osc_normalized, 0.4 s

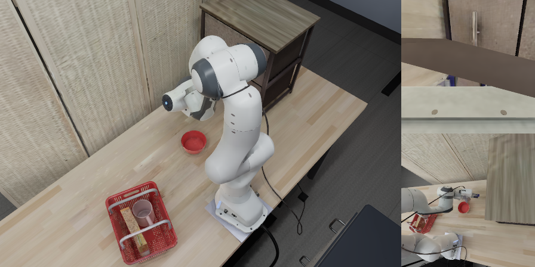R 388 -264 184, 3 -87 -48, -4 -49 87, 35. Camera -330 514 1315, 42 -41 -81, -70 -71 0

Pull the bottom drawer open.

[0.003, -0.359, -0.102, 0.003, -0.005, -0.002, 0.10]
